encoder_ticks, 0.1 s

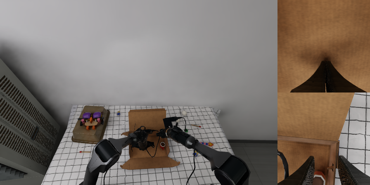R joints 36 92 -58 -25 36 41, 336 -123 127, 47 6 -88, 18 -98 3, 31. L joints -44 116 -71 -6 43 -43, 270 16 15, 3 -9 -100, 5 -99 9, 0. Camera -67 48 936, 69 1 -73, 1 -100 0
2454,3098,1394,1768,2453,2519,31,1545,3369,1235,1975,2536,1556,0

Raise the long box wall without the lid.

2519,3065,1439,1746,2469,2458,32,1543,3400,1254,1976,2506,1551,0
